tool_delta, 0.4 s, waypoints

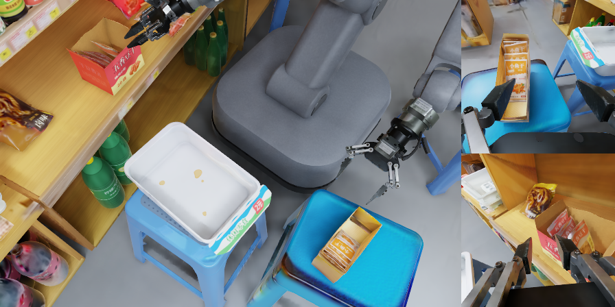R -256 771 769, -83 45 -33, -34 6 94, 37. L 301 838 367, -61 49 -62, -71 1 71, 88. Camera 960, 2 88 48, 100 -2 0

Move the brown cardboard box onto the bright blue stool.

R492561484453489527498 L407450481503499497500
